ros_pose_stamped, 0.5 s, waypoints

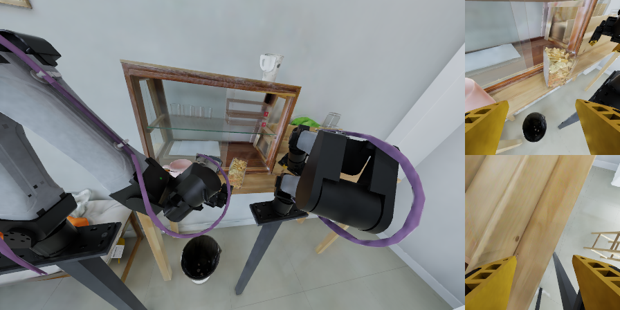R 130 -443 68, 28 -48 -83, -92 -37 -10, 75. L 79 -69 98, 75 -56 -36, -59 -80 1, 92. Camera -246 -9 409, 81 -28 -52, -24 -96 13
right_pose: {position: {x: 0.1296, y: -0.4426, z: 0.0682}, orientation: {x: 0.784, y: -0.548, z: 0.265, w: 0.122}}
right_gripper: {position: 0.0752}
left_pose: {position: {x: 0.0792, y: -0.0689, z: 0.0978}, orientation: {x: 0.783, y: -0.256, z: 0.537, w: 0.179}}
left_gripper: {position: 0.0924}

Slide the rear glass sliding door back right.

right_pose: {position: {x: 0.1602, y: -0.3680, z: 0.1615}, orientation: {x: 0.863, y: -0.219, z: 0.440, w: 0.116}}
right_gripper: {position: 0.0745}
left_pose: {position: {x: 0.0792, y: -0.0689, z: 0.0976}, orientation: {x: 0.783, y: -0.257, z: 0.537, w: 0.179}}
left_gripper: {position: 0.0927}
